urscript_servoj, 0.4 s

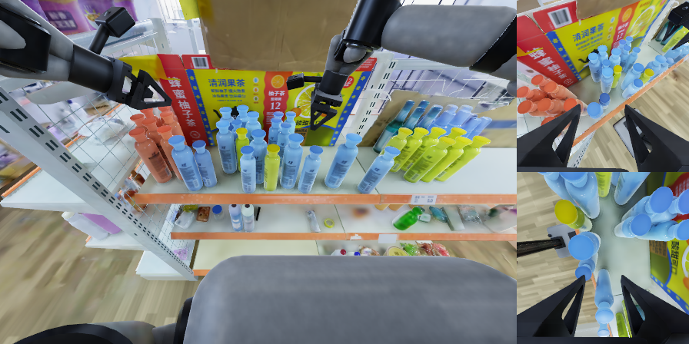R joints -83 43 -60 -103 14 63 -78, 513 -104 246, 4 16 -99, 97 -23 0, 56. L joints -96 98 -74 -116 79 36 -32, 440 288 344, 63 -44 -64, -57 -82 0, 69. Torso joints 704. Base. Camera 66 60 494, 69 0 -72, 1 -100 0
servoj([-1.4441, 0.7511, -1.0411, -1.7971, 0.2508, 1.0982, -1.3576]) # right
rq_move(97) # right
servoj([-1.6668, 1.7080, -1.2908, -2.0237, 1.3820, 0.6249, -0.5573]) # left
rq_move(59) # left
set_torso([0.704])
set_base([0.000, 0.000, 0.0000])

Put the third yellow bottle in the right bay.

servoj([-1.4607, 0.5891, -1.0411, -1.9039, 0.3048, 1.2883, -1.2670]) # right
rq_move(93) # right
rq_move(56) # left
set_base([0.000, 0.000, -0.0002])
